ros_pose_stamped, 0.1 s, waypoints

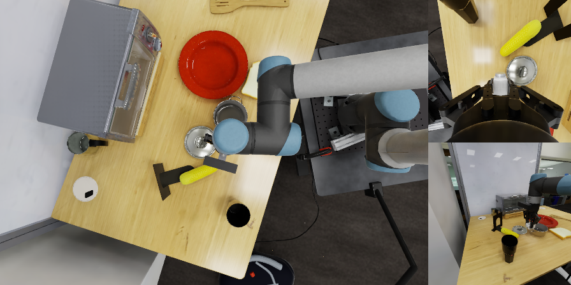R 528 43 106, 0 3 -100, 91 -42 -1, 31. Camera 569 70 921, -1 -5 -100, -99 15 0
pose: {position: {x: 0.5280, y: 0.0428, z: 0.1059}, orientation: {x: -0.843, y: -0.538, z: -0.007, w: 0.011}}
gripper: {position: 0.0311}

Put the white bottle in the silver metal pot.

pose: {position: {x: 0.5109, y: 0.0003, z: 0.1091}, orientation: {x: -0.845, y: -0.535, z: -0.010, w: 0.009}}
gripper: {position: 0.0000}
